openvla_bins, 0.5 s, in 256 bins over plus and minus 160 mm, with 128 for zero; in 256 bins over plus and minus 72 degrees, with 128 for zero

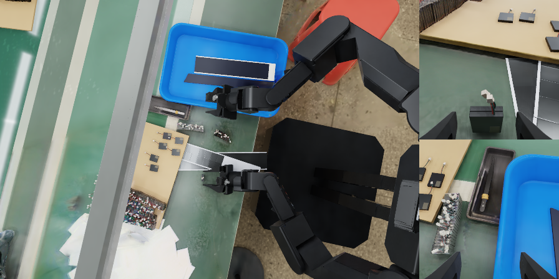R 0 -114 1012, -74 2 68, 4 -100 7, 45. L -11 139 1100, -93 0 36, 2 -100 6, 44. Camera 1133, 0 -6 -100

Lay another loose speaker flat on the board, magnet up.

128 128 128 128 128 128 115 129 128 129 128 127 128 110
